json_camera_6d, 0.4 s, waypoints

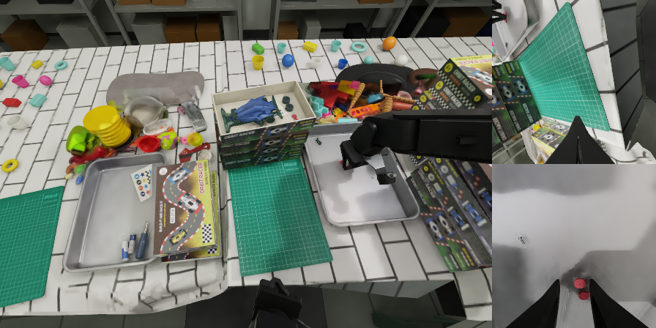R 301 3 628, 1 50 87, -96 25 -13, 31. L 59 230 423, 19 -18 96, -20 95 22, 0. Base. Camera 567, -1 -50 -86
{"right": {"position": [0.301, 0.003, 0.628], "rotation": [0.276, 0.831, -0.484, -0.961, 0.245, -0.128], "gripper": 0.031}, "left": {"position": [0.059, 0.230, 0.423], "rotation": [0.961, 0.235, -0.145, -0.201, 0.955, 0.219], "gripper": 0.000}, "base": [0.000, 0.000, 0.000]}

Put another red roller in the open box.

{"right": {"position": [0.298, 0.004, 0.629], "rotation": [0.279, 0.829, -0.485, -0.960, 0.247, -0.130], "gripper": 0.032}, "left": {"position": [0.059, 0.231, 0.424], "rotation": [0.961, 0.235, -0.145, -0.201, 0.955, 0.218], "gripper": 0.000}, "base": [0.000, 0.000, 0.000]}
